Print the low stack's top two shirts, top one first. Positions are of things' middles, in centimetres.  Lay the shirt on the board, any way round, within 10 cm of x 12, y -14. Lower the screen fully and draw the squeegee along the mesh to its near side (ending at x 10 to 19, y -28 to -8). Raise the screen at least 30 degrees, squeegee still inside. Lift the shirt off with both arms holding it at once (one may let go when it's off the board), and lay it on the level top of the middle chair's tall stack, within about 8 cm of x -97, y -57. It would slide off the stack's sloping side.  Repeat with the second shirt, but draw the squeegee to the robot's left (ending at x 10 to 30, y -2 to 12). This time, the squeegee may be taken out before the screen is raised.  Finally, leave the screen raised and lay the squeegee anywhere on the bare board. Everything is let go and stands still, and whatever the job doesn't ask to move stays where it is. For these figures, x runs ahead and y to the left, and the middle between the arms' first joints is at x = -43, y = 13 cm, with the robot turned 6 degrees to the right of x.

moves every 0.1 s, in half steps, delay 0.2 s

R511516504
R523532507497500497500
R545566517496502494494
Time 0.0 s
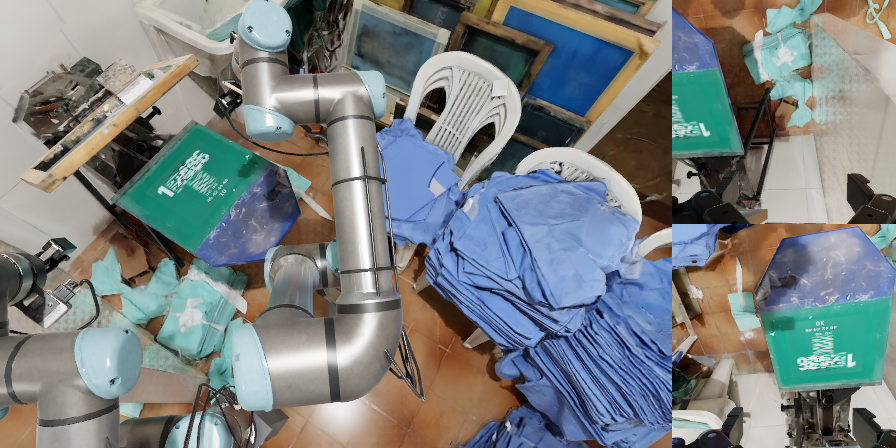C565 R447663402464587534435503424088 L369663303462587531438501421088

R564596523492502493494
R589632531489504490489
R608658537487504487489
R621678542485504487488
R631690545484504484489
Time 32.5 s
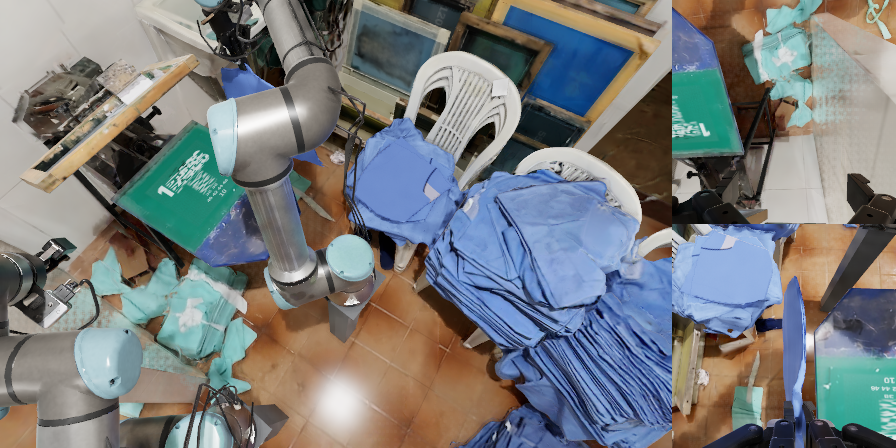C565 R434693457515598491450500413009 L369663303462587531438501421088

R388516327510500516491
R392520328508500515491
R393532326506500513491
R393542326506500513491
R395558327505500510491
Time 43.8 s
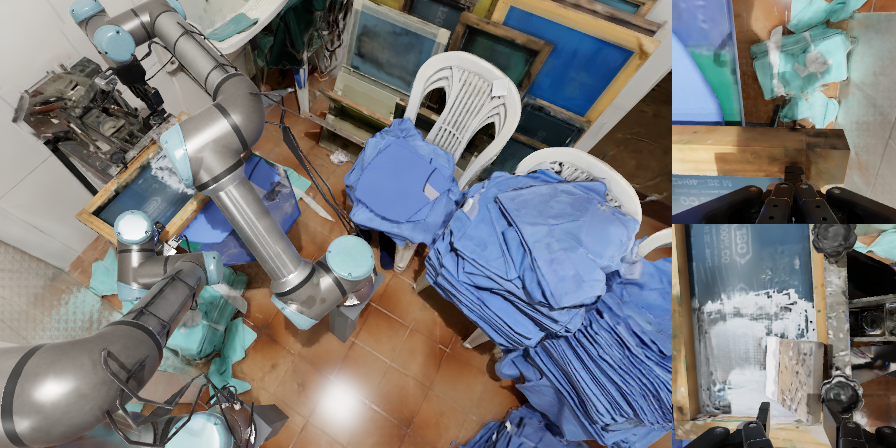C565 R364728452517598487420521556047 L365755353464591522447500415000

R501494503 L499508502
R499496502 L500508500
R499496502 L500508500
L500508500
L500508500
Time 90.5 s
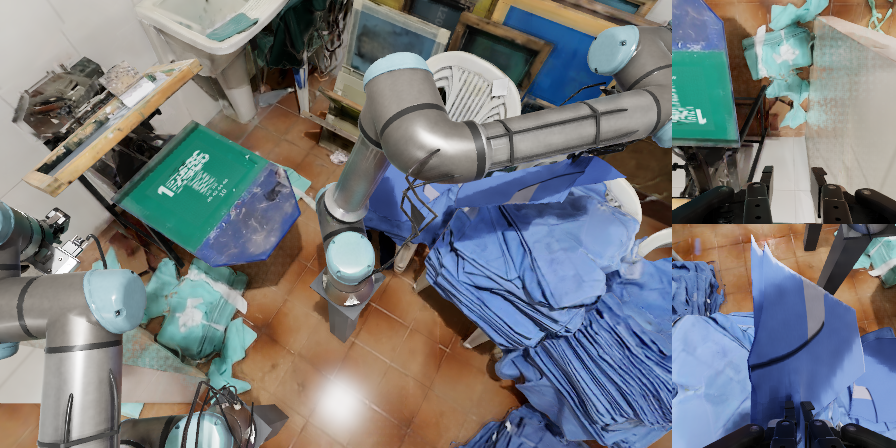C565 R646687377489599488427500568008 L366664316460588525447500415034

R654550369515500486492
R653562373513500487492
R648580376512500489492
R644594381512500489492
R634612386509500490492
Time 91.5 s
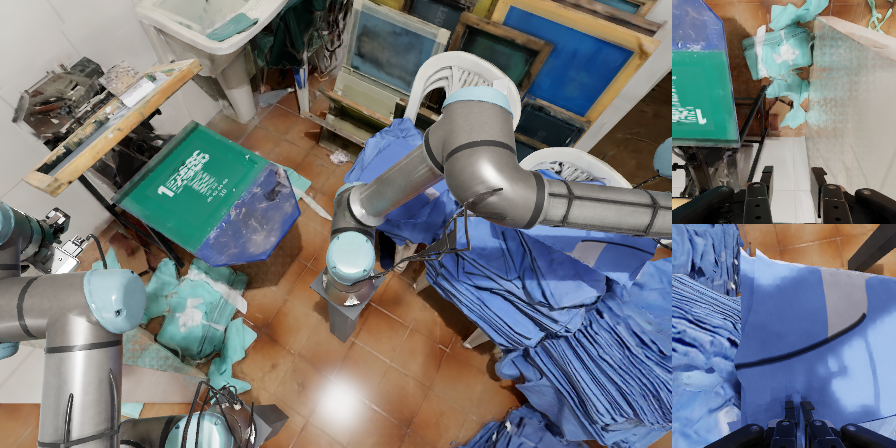C565 R688712342499600500427500568008 L366664316460588525447500415034

R576666434
R567668442
R555656455
R543640464
R528620473
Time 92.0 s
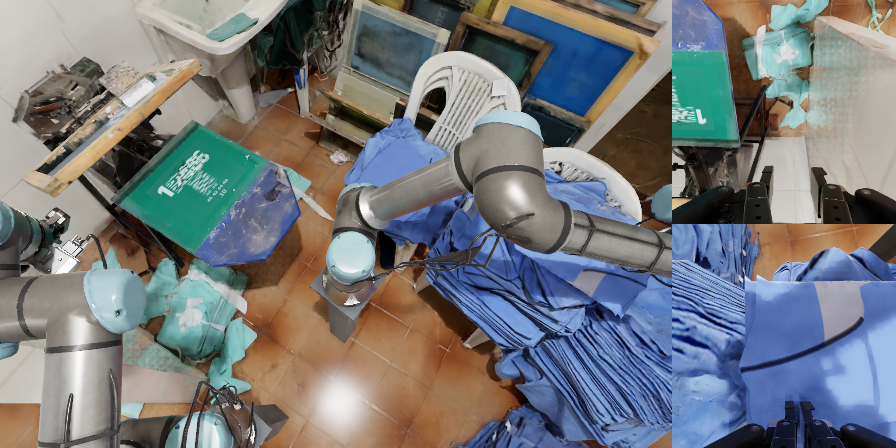C565 R701736332500600500427500568007 L366664316460588525447500415034

R518602483
R510586489
R504576493
R500500500
R500500500
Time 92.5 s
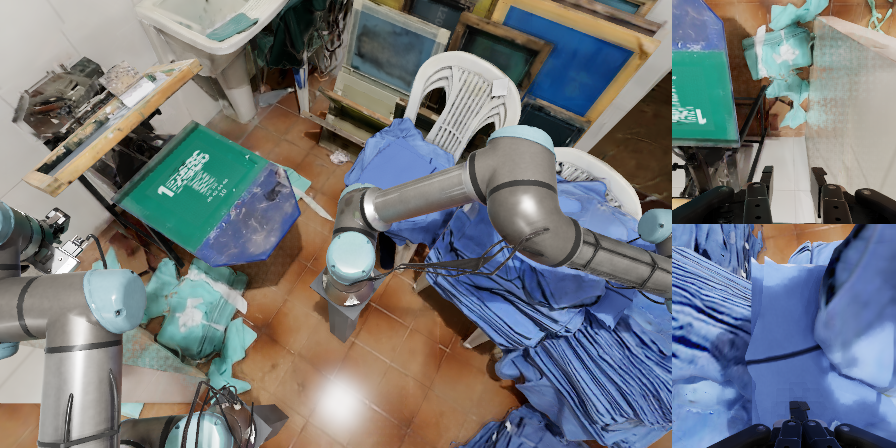C565 R704751329500600500427500568000 L366664316460588525447500415034

R500488500
R502488501
R502490501
R502492501
R502494501
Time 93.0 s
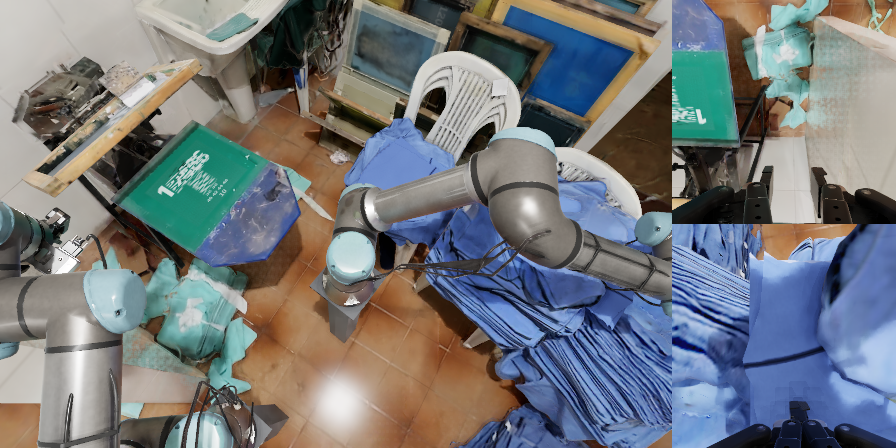C565 R704753328499600500427499568000 L366664316460588525447500415034

R502494501
R500496500
hold
hold
hold
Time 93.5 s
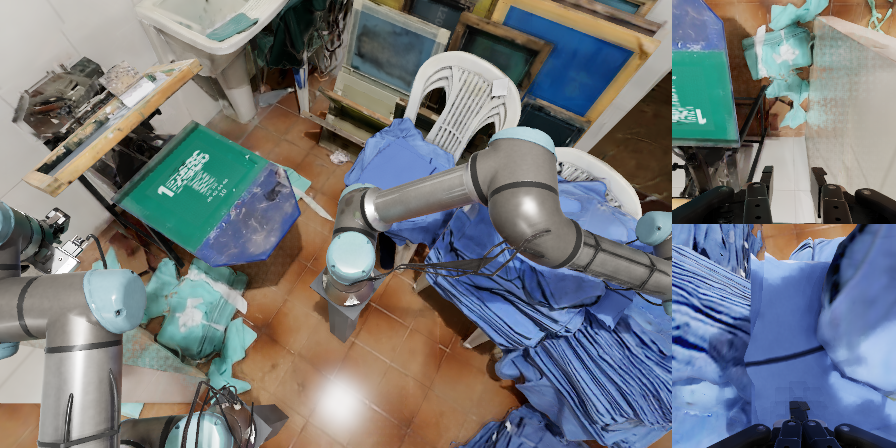C565 R704752328499600500427499568000 L366664316460588525447500415034

hold
hold
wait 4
R500482500500500500514
R497462501500500500505
R491426508500498500516
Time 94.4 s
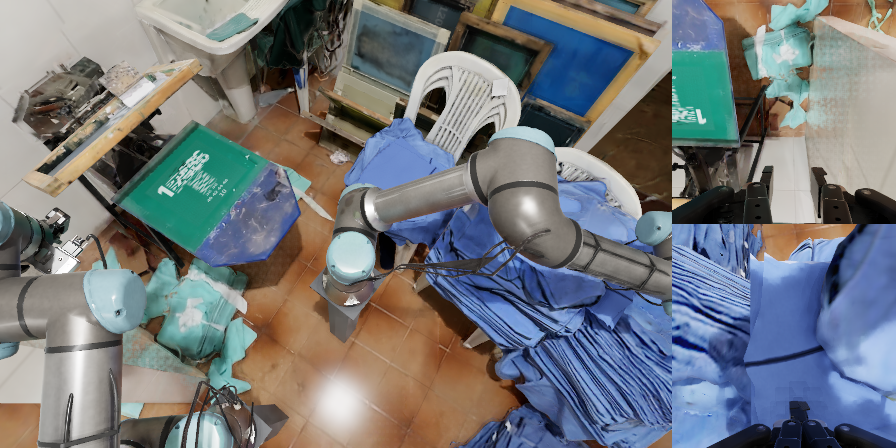C565 R704752328500600500427499568000 L366664316460588525447500415034

R486392512500498500516
R466382533500490500508
R447382554500484500514
R413398587499470497506
R384418616498460499500
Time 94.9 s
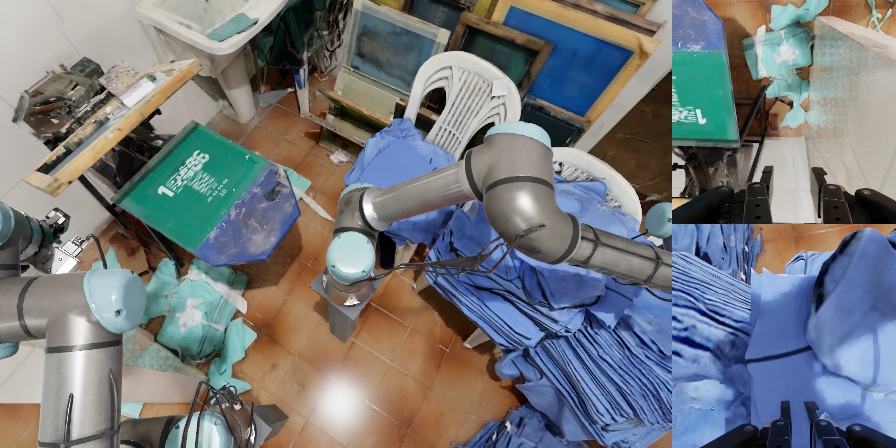C565 R702741330499600501426499567015 L366664316460588525447500415034

R360434639498452499500
R347442654498446499500
R336450661500442500500
R331454664501440498500
R326462660501440498500
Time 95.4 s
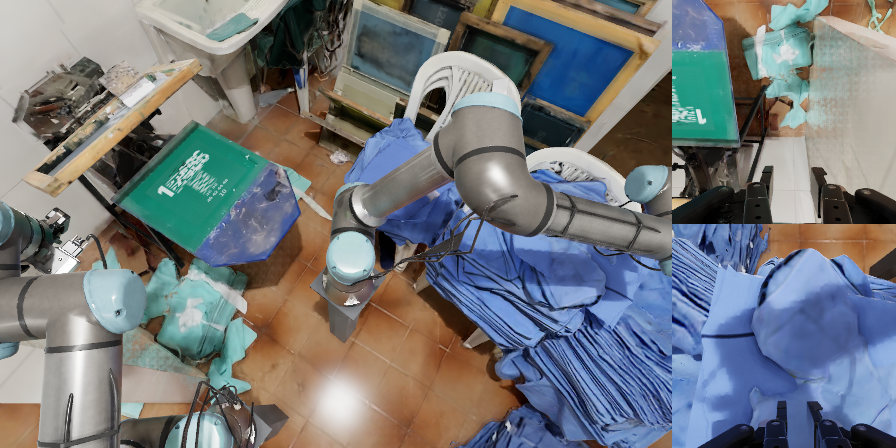C565 R683728349500600500413500549020 L366664316460588525447500415034

R321470654501440498500
R316484646500440500500
R312494637500440500500
R305508626500438500500
R300520616500438500500
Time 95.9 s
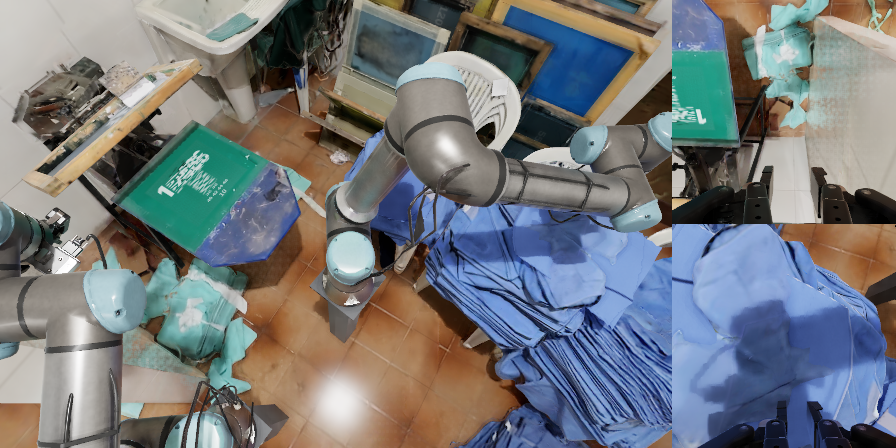C565 R656723372500600500402500519020 L366664316460588525447500415034

R293534605500438500505
R288544595500438500505
R284552589500438500508
R281558584500438500508
R278562581500440500505
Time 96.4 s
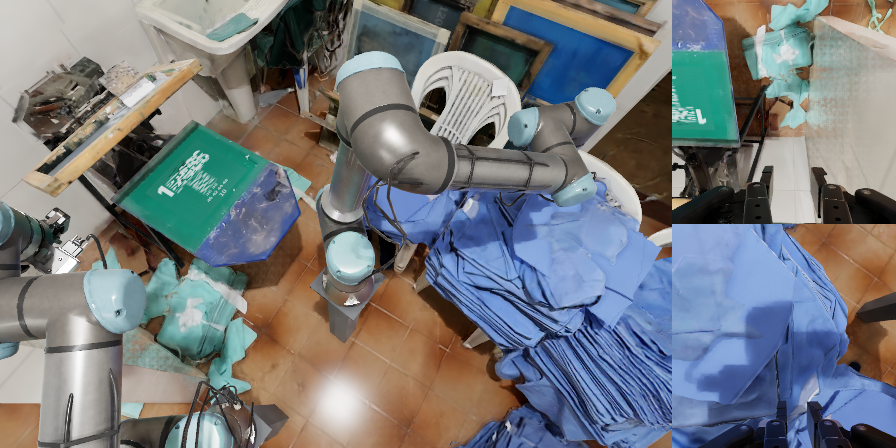C565 R629727388500600500400500491022 L366664316460588525447500415034

R279564579500440500505
R279564579500440500500
R279566577500438500500
R286572575500442500505
R293578573500444500500
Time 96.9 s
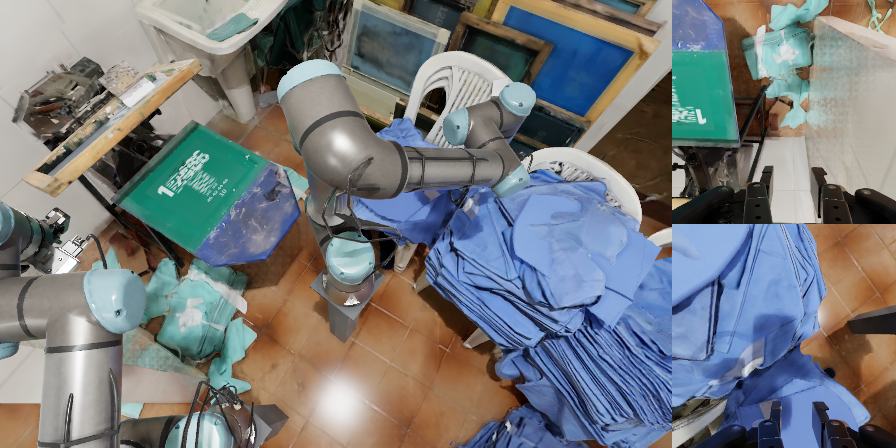C565 R596736400500600500408500460029 L366664316460588525447500415034

R308594566500450500506
R322606562500456500506
R345620555500464500500
R362630548500470500500
R384646540500478500500
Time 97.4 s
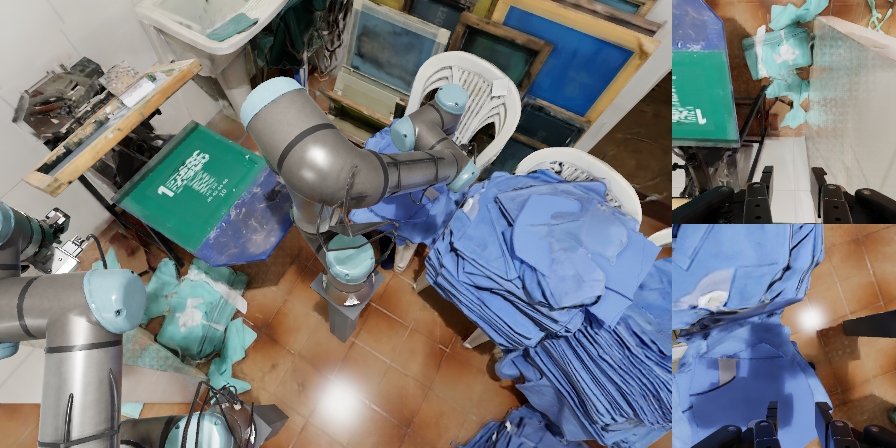C565 R567748411500600500423500437035 L366664316460588525447500415034

R400656535500482500500
R417670530500488500500
R429682525500494500500
R438692522
R445698520
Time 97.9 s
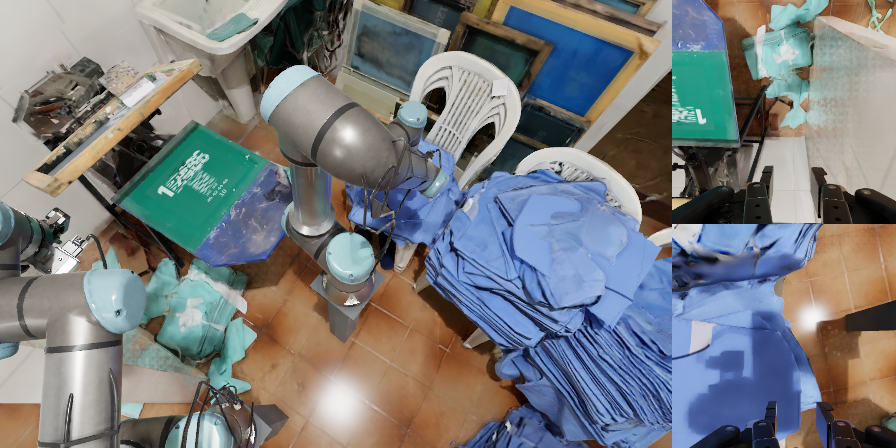C565 R550770418501600500431501428036 L366664316460588525447500415034

R448702517498502499500
R451704516
R455694515498504499500
R458684514
R467652512
